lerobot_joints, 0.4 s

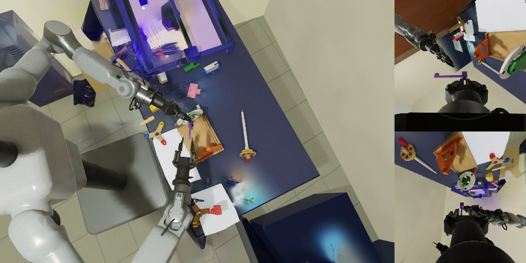R joints 27 19 -87 105 -109 -15 21, 509 -78 301, 45 86 -23, -89 44 -8, 37. L joints 13 -36 41 -111 65 2 8, 549 2 296, 65 -73 -22, 31 52 -80, 10. Camera 461 -308 1344, 9 23 -97, 93 -36 0
{"right_j1.pos": 26.9, "right_j2.pos": 18.8, "right_j3.pos": -86.6, "right_j4.pos": 104.6, "right_j5.pos": -109.2, "right_j6.pos": -15.5, "right_j7.pos": 20.7, "right_grip.pos": 41, "left_j1.pos": 12.9, "left_j2.pos": -35.6, "left_j3.pos": 41.0, "left_j4.pos": -110.8, "left_j5.pos": 65.2, "left_j6.pos": 1.9, "left_j7.pos": 8.4, "left_grip.pos": 11}

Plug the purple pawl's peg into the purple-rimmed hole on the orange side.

{"right_j1.pos": 26.6, "right_j2.pos": 19.7, "right_j3.pos": -86.4, "right_j4.pos": 103.0, "right_j5.pos": -109.2, "right_j6.pos": -17.1, "right_j7.pos": 22.5, "right_grip.pos": 42, "left_j1.pos": 13.4, "left_j2.pos": -35.6, "left_j3.pos": 40.7, "left_j4.pos": -112.5, "left_j5.pos": 64.2, "left_j6.pos": 3.0, "left_j7.pos": 8.7, "left_grip.pos": 0}
